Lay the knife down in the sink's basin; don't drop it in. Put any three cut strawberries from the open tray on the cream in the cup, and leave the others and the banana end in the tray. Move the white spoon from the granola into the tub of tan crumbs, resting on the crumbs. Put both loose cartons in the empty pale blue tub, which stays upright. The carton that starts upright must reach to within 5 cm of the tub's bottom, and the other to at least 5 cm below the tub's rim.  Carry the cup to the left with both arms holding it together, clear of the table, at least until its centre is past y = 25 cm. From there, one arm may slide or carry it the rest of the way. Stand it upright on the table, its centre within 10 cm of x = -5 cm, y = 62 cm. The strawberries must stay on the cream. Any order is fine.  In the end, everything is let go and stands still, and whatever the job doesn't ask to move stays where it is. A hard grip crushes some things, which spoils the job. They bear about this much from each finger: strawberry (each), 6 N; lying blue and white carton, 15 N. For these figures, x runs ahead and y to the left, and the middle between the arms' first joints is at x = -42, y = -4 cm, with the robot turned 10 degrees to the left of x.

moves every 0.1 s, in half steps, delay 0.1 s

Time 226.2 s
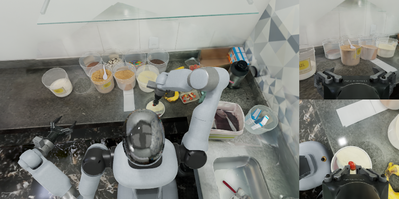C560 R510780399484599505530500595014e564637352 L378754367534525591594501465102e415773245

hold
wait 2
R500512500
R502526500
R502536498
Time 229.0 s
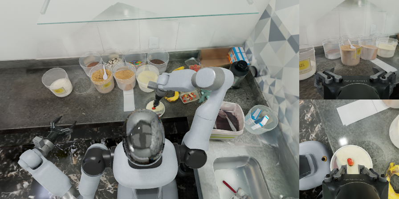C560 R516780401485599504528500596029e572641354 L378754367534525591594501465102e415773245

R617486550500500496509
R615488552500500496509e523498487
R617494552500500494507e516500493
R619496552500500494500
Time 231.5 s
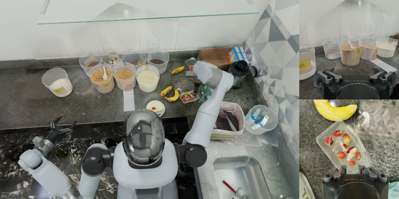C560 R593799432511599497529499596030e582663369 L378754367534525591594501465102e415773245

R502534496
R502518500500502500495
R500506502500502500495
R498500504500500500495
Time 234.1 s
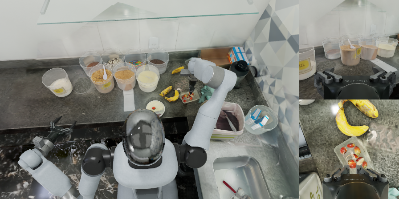C560 R575783425509600499514500599017e578649359 L378754367534525591594501465102e415773245

R393466450500470506500e502466466
R391476448498472508500
R393482450498472504500
R393494452498470504500
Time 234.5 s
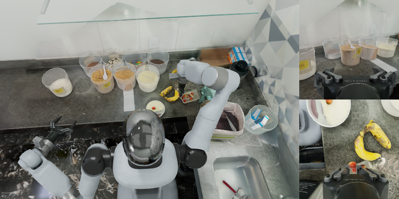C560 R553777415505600500494500600017e575642354 L378754367534525591594501465102e415773245

R393500452498470506500e500500500
R395506451498472504500e506510508
R391508450498474506500
R401510455498474506500
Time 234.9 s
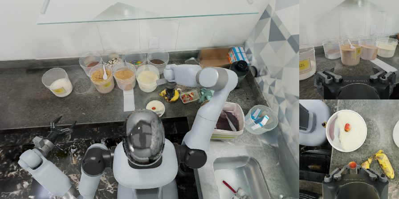C560 R532778406501600501474500597017e572642354 L378754367534525591594501465102e415773245

R414508459498476504500
R440506471498484502500e505520520
R459506480498490502500e521526521
R479504489
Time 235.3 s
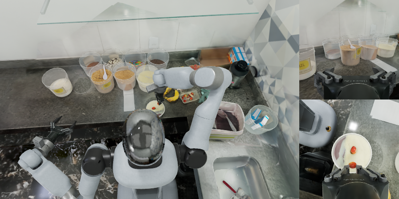C560 R519779400500600500463500593017e570643357 L378754367534525591594501465102e415773245

R494502494
hold
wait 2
R500514500
R500526500
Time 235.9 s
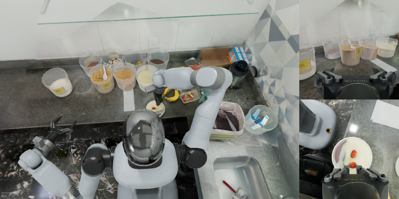C560 R518779400499600500462500593017e571645359 L378754367534525591594501465102e415773245

R500538500
R502546500e509534528
R502540500e513534527
R498530498
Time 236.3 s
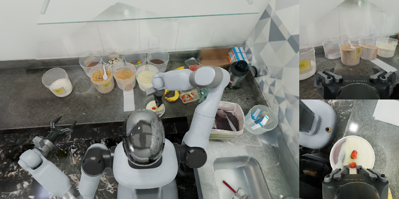C560 R518788399500600499462501593017e572650363 L378754367534525591594501465102e415773245

R498524502
R500522502
R500514502500500500514
R500504504500500500514
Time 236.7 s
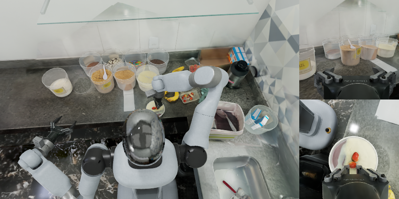C560 R517792399499600499462500592019e572653365 L378754367534525591594501465102e415773245

R500500504502500500510
hold
hold
hold
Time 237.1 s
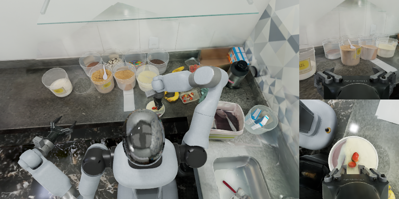C560 R517792399499600499462500592030e572653365 L378754367534525591594501465102e415773245

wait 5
R500484500
R500468500
R508446504500496500500
R514430505500492500500
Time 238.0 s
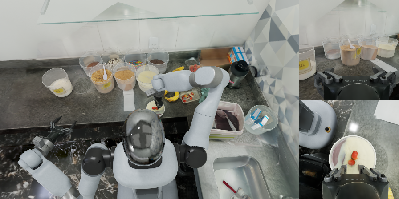C560 R518788400500600500461500592030e573651363 L378754367534525591594501465102e415773245

R553444523504478498500
R588468535506466496500e554492469
R610486536504462494508e563502473
R610490536504458494508
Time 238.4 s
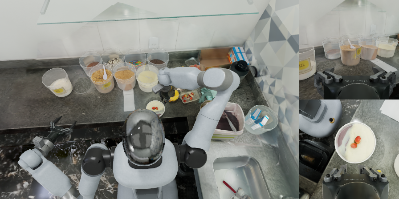C560 R534778406502600503439499580033e582646355 L378754367534525591594501465102e415773245

R614496538504460494506
R612500538504460496500
R610510538506462496500
R608518538506462498500
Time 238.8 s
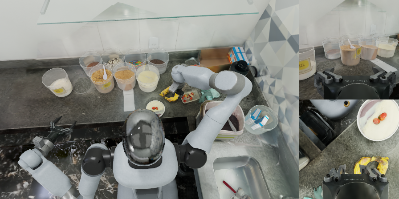C560 R555778414505600508419500559038e591648351 L378754367534525591594501465102e415773245

R604528535506462498500
R602532535506466498500
R585532525504470500500
R573530522502476500500
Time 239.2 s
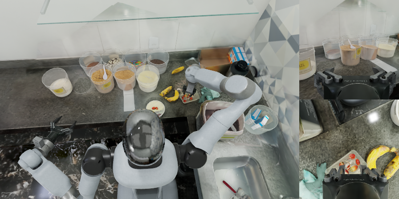C560 R575783422505599514405500533038e602653347 L378754367534525591594501465102e415773245

R549522515502484500500
R533514510502492500500
R514506503
R506504500
